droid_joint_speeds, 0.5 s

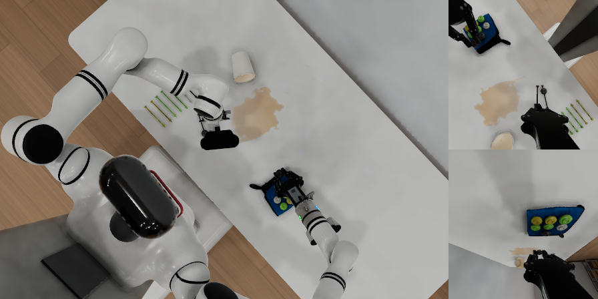R joints 22 77 36 54 148 -52 -120, 318 -190 69, 22 73 -65, -96 27 -2, 20. L joints -72 -101 152 73 -76 -68 59, 301 72 61, -1 1 -100, -76 66 1, 2. Camera 197 -74 1321, 5 5 -100, 69 -72 0

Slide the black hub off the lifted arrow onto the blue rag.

[-0.03, 0.21, 0.09, -0.53, 0.08, -0.23, -0.23, 0.48, 0.15, 0.39, 0.17, 0.01, -0.25, 0.17, 2.58, 1.00]
